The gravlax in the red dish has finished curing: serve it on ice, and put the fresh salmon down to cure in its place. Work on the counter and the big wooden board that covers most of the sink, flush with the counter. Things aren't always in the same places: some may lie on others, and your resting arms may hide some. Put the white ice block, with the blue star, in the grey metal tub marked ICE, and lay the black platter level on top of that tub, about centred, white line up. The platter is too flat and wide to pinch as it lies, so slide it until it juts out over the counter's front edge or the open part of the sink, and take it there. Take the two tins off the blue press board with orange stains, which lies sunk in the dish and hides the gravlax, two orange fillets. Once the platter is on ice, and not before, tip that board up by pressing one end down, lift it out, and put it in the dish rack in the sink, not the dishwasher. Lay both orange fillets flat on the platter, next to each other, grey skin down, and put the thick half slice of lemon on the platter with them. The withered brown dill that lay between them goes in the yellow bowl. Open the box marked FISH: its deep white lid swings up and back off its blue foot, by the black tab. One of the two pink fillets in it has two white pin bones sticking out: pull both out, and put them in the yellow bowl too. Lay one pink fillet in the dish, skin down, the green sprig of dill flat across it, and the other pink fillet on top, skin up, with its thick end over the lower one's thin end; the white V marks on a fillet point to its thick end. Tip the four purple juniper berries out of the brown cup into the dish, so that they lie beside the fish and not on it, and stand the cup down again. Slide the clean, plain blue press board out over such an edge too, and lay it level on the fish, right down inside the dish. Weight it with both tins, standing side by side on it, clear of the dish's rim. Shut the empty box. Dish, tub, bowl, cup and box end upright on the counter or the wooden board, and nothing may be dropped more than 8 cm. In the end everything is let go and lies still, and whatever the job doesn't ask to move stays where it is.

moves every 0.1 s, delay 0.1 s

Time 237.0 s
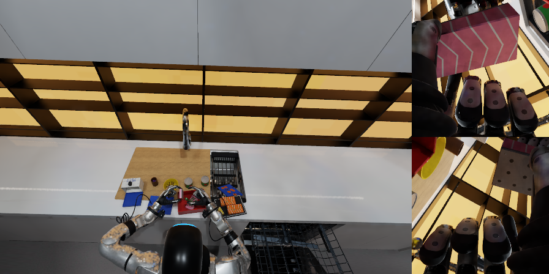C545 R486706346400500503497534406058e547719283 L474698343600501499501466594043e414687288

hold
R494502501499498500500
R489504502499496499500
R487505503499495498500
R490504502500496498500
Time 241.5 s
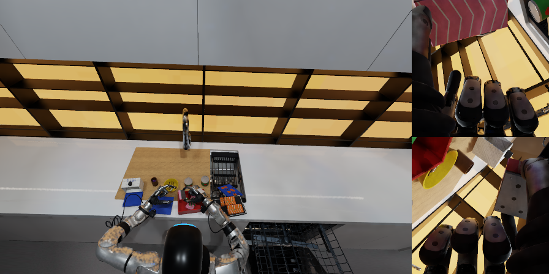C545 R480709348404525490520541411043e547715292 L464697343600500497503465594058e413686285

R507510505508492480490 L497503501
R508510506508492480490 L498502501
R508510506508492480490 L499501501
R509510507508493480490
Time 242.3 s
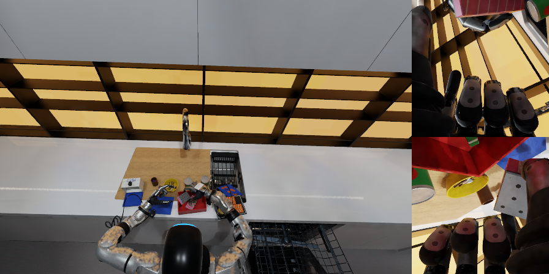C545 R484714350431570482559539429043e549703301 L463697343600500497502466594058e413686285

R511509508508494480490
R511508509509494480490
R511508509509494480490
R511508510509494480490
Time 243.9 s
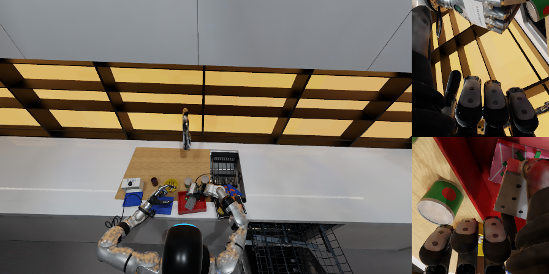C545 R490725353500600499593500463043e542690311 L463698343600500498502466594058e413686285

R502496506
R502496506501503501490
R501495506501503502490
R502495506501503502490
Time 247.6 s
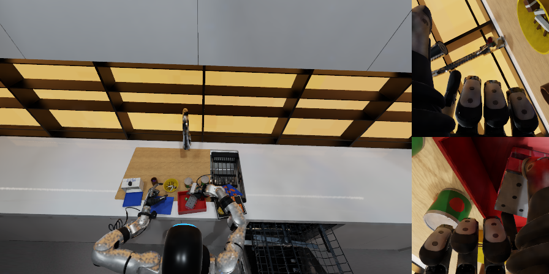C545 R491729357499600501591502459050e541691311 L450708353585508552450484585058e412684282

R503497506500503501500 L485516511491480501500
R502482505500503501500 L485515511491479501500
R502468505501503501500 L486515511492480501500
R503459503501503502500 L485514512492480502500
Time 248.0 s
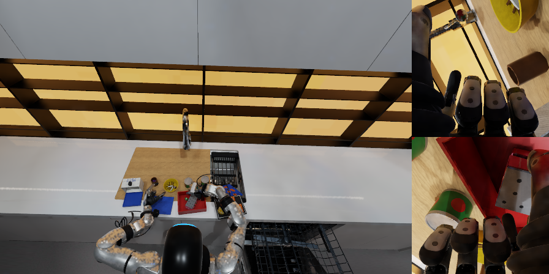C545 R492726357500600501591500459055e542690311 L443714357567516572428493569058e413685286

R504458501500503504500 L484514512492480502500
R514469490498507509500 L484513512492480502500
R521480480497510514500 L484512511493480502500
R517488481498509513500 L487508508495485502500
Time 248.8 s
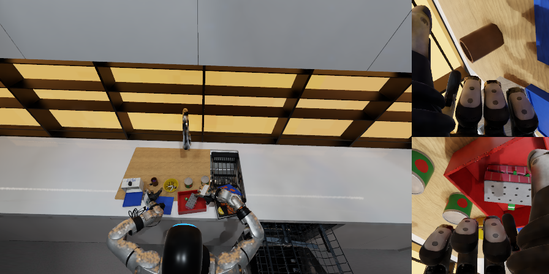C545 R504717345482598496583513446055e559691298 L435722363535531588407500537058e419691295

R521486481499510516500 L486506510496484502500
R520488484499509513500 L489505509496487502500
R517486485500508514500 L487506509496486502500
R519487486500509514500 L487505509496487502500
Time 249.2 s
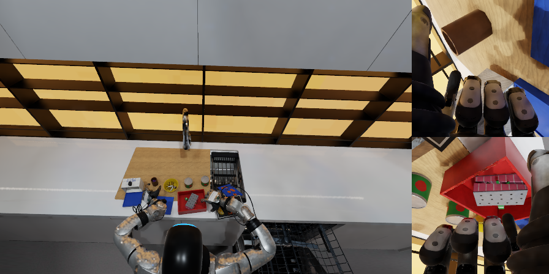C545 R510715337467594495576523439055e567690286 L432725366519537591402500521058e423694299

R522489485499510512500 L489505509496487502500
R512488494501506509500 L491502505498491502500
R510489497502506508500 L494503505499494501500
R512491497501506507500 L496503506500497501500
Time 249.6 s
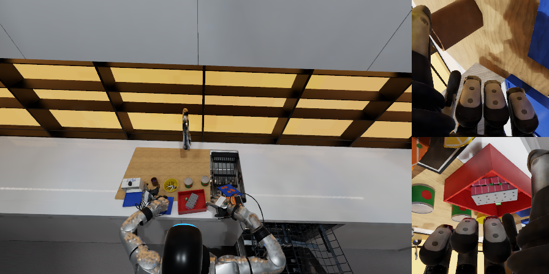C545 R516713331456590496567530432055e571686276 L429728369507542590400500508058e427695303

R515494496500507506500 L499504507
R512492498501506506500 L499502506501499501500
R511493500501505505500 L500501506
R510493501501505504500 L500500506501499502500
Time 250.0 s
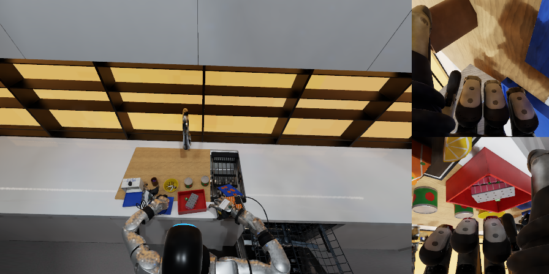C545 R519713328450587498562534429055e572682271 L427730370504543590400501504058e428696304

R510494501501505504500 L500500506
R512496501500506503500 L500500505
R510495501500505503500 L500500505501500503500
R508496503501504502500 L502499504
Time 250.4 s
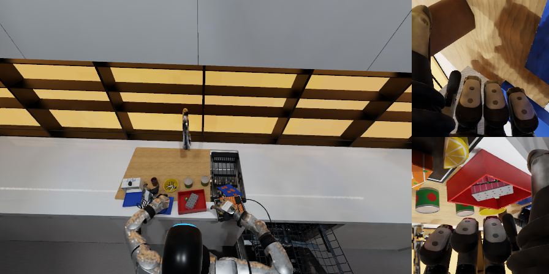C545 R521712326446584498558536427055e572679268 L427731371502544590400501502058e430697305

R506496505501503501500 L502497504
R506497506501503500500 L501496503
R507499506501503499500 L502496503
R507499506500504499500 L503496503
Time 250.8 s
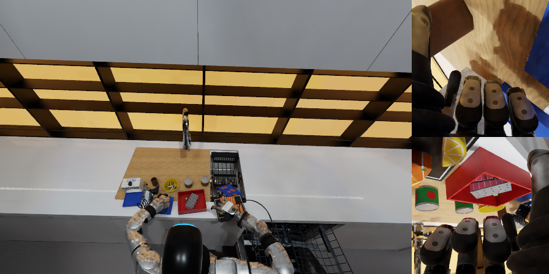C545 R521711325445583499558537428055e572677268 L427732371501544590400501501058e431697305

R507499506500504499500 L502496503
R507499506500504499500 L502496503
R507499507501504500500 L503496503
R507500507501504499500 L502496503
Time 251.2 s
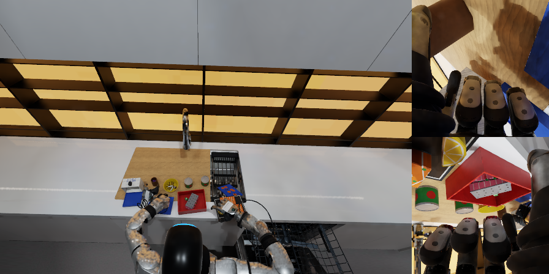C545 R521711325445583499558537428055e572677268 L427732371501544590400501501058e431697305

R507500506500504499500 L502496503
R508500506500503499500 L502496503
R507500506500503499500 L503496503
R507500506500503499500 L503496503
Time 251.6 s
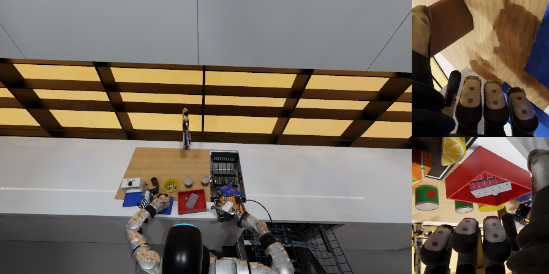C545 R521711325445583499558538428055e572677268 L427732371501544590400501501058e431697305

R508501506500504499500 L502497502
R508501506500504499500 L502497502
R508501506500504499500 L502497502
R508500506500504499500 L502497502
R508500506500504499500 L502497502
R508500506500504499500 L502497501
R507500507500504499500 L501498501
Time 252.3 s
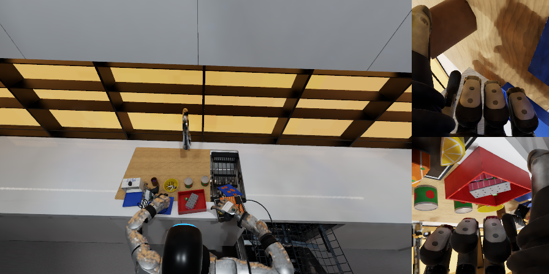C545 R521711325445583499558537428055e572677268 L427731372501543590400500502058e431697305

R507500507500504499500
R506500505500503499500
R505500504
R505500504
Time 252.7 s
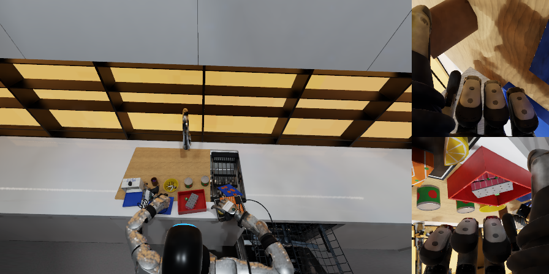C545 R522711326445584499558537427055e572677268 L427731372501543590400499502059e432697306

R505500504
R505500504
R505500504
R504500504
R504500504
R504500504 L502502508500499500500
R505500504 L504504516500498499500
R505500504 L500506519
R503499503 L495508518
R502499502 L494506510
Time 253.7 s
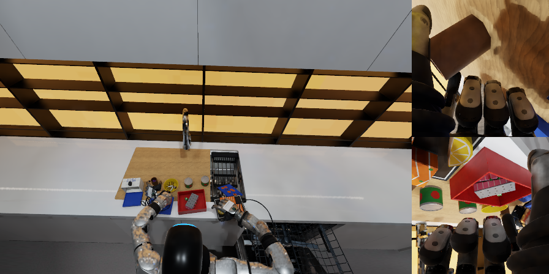C545 R522711326445584500557537427055e572677268 L430732377502542590400501502059e437698309

R503499502 L495502504
R503500502 L496500500500500501461
R503500502 L499500500500500501461
R503500502 L501501500499500501484
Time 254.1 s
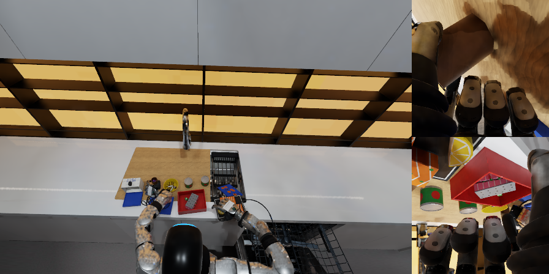C545 R522711326445584500557537426055e572677268 L428733379500543590400500500037e440698310

R503500502 L501501500499500501489
R503499503 L501501500499501501489
R502499502 L501501500499501501489
R502500502 L501486500
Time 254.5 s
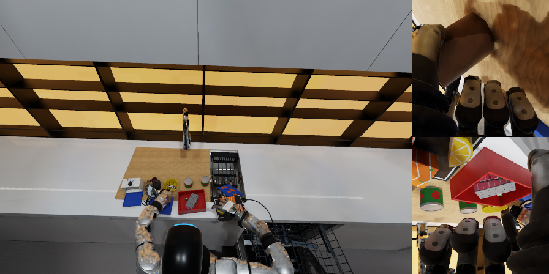C545 R522711326445584500557537426055e572677268 L428733379500543590400500500035e440698310

R502500502 L500471499
R503500502 L507470496500504501490
R503500502 L514478494500510503490
R503500502 L518488492501516506490
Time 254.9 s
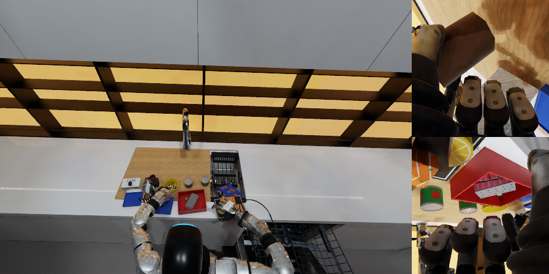C545 R522711326445584500557537426056e572677268 L427724379501542591400497503035e435694309

R503499503 L519492492502520508490
R503499503 L521496491502522510490
R502499502 L522498491502523510490
L523499490502523510490
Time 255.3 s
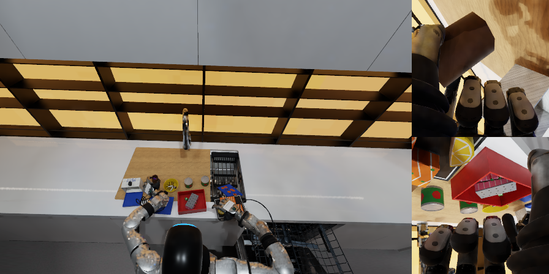C545 R523711326445584500557537426056e572677268 L432721376517541590404486524035e428691305

L522500489502522509490
L521500489502522509490
L520500489502522509490
L520499489503522510490e489501487
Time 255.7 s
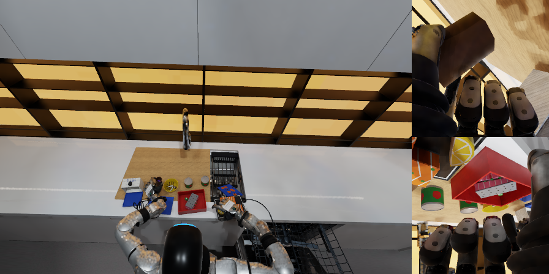C545 R523711326445584500556537426056e572677268 L438720372534542584416475547035e423690301

L521500489502523510490e490501487
L521497490503522510490
L521493491504522509490
L521497489503522509490
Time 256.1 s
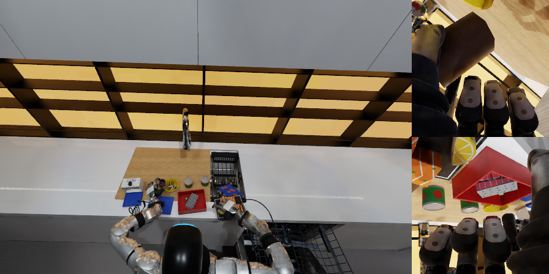C545 R523711327445584500556537426056e572677268 L444720369550546574435464566035e420689297

L520497489503522509490
L520496490503523509490
L520496490503523510490
L519496490503522510490
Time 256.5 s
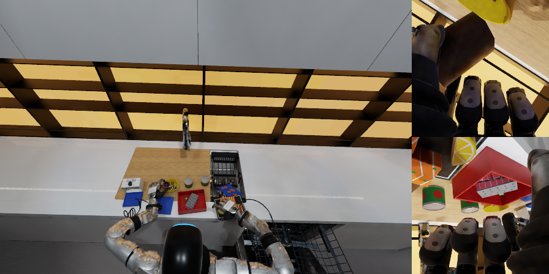C545 R523711327445584500556537426056e572677268 L450719365562550560459455580035e417687294

L518497489503521510490
L517497489502521509490
L517497490502521509490
L516497490503521510490
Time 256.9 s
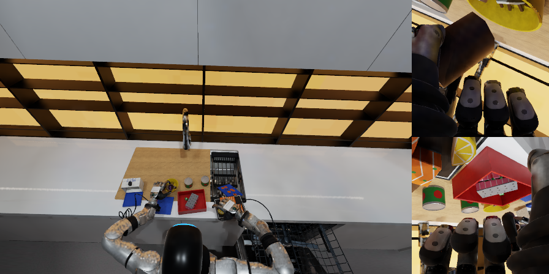C545 R523711327446584500556537426056e572677268 L457717361570558542491449586036e416684292

L516497490503521510490
L515497490503521510490
L515496491502520509490
L510498494501513505490
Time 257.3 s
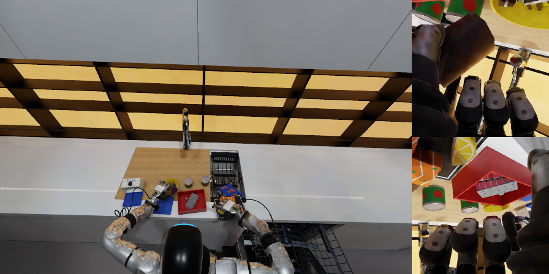C545 R523711327446584500556537426056e572677268 L462716358571565527517447583036e417683293

L509498495501511504490
L509498495501511504490
L509496496502511504490
L506497497501508503490
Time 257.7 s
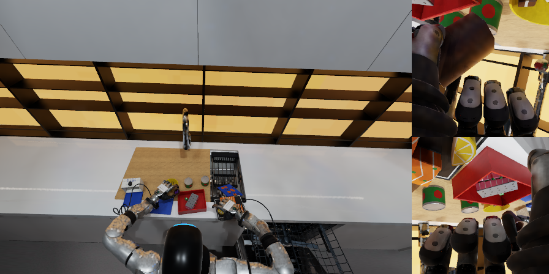C545 R523711327446584500556537426056e572677268 L466716355569570515536448577036e418683294

L506499498501507502490
L506500499501506502490
L506501499501507502490
L505501499501506502490
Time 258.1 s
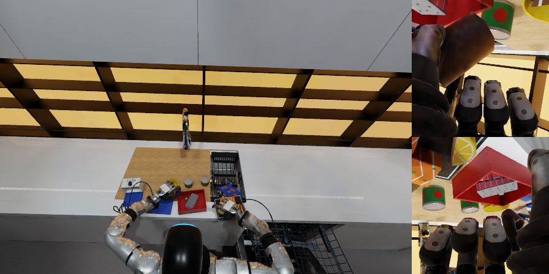C545 R523711327446584500556537426056e572677268 L468717354567574510546449573036e419683296

L504500500500504500490
L502498501
L501497502
L501496503
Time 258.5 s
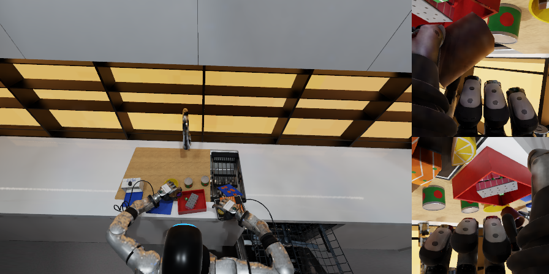C545 R523711327446584500556537426056e572677268 L469718353566575506550450571035e419683297

L500496503
L500496503e499504498
L501496503
L501494504501498498490
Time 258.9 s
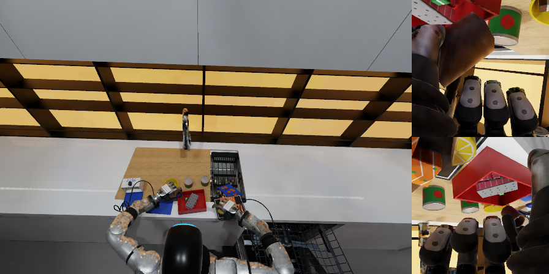C545 R523711327446584500556537426056e572677268 L469718353566575506550451571035e419683297

L501493504501498498490
L500495503
L501495502501499497490
L501495503501499497490
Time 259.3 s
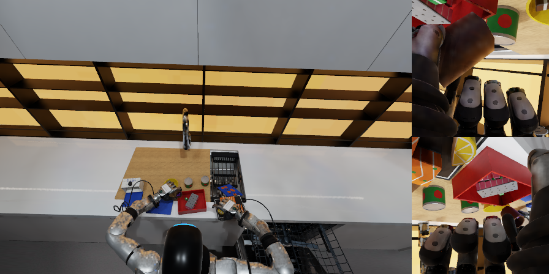C545 R523711327446584500556537426056e572677268 L469718354565576507550451571035e419684297

L501495503501499497490
L501495502501499497490
L501495502501499497490
L501495502500499497490
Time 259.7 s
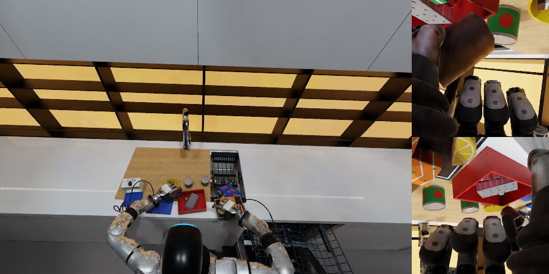C545 R523711327446584500556537426056e572677268 L469718353565576507550450571035e419684297

L501495503500498497490
L501495503500499497490
L500495503500498497490
L501495503500499497490
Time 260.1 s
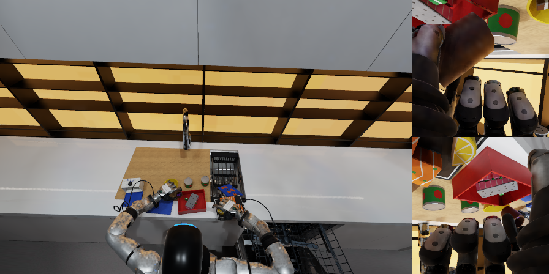C545 R523711327446584500556537426056e572677268 L469718353565576506551450571035e419684297

L501495503500498497490
L501495503500498497490
L501495503501498497490
L501495503500499497490
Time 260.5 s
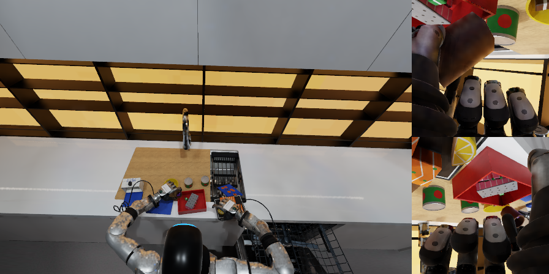C545 R523711327446584500556537426056e572677268 L469718354565576507551451571035e419684297

L501494503500499497490
L502495503508499498490
L502495504516498500490
L503496503522498502490
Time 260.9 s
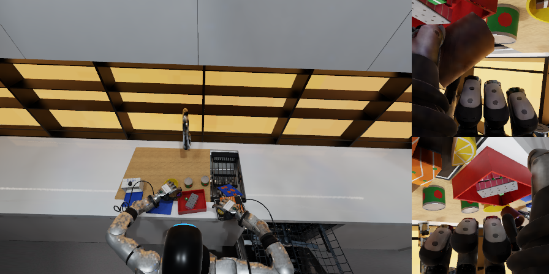C545 R523711327446584500556537426056e572677268 L469718354564576510551448568035e419684296

L503496502523498503490
L503497502524498504490
L502498502524498504490
L502500501523499505490
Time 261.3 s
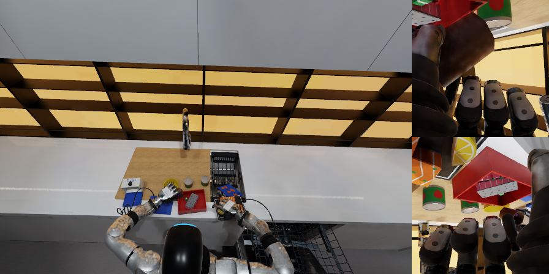C545 R523711327446584500556537426056e572677268 L470719353560574530554435553035e418686295

L501500500523499506490
L502500499523499506490
L502499498523499506490
L502498498523499506490
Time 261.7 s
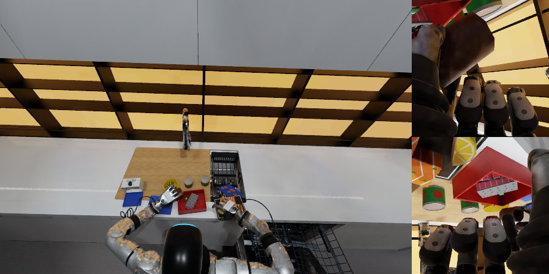C545 R523711327446584500556537426056e572677268 L470720353553569550560428535035e418688294

L502497497523499507490
L502496496522500507490
L502495495522500507490
L502496495522500507490
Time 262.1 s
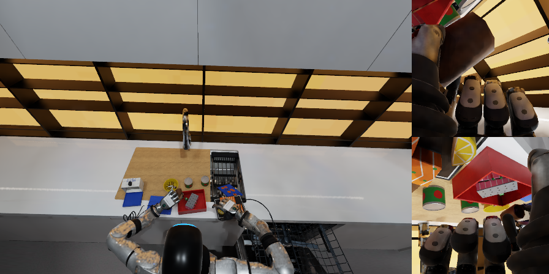C545 R523711327446584500556537426056e572677268 L470720351547558567568428515035e418691294

L502496495523500507490
L500497497515499504490
L499498499507499501490
hold
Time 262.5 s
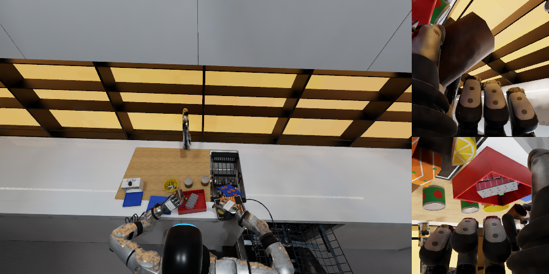C545 R523711327446584500556537426056e572677268 L471719350543546578573432499035e419694294

hold
hold
hold
hold
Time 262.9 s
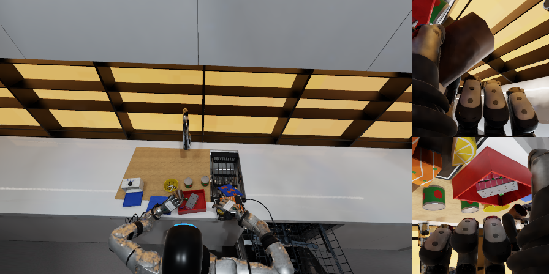C545 R523711327446584500556537426056e572677268 L471719350543545578573432499035e419694294

hold
L499499501
hold
hold
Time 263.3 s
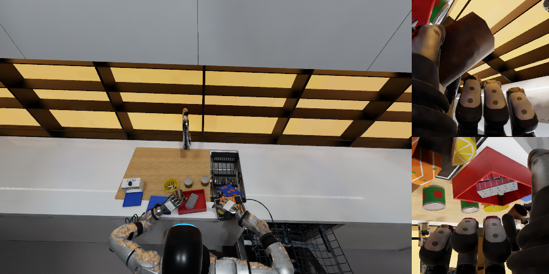C545 R523711327446584500556537426056e572677268 L471719350544545578573431498035e419694294

hold
hold
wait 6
L499501502492500498490
L499503503485500495490
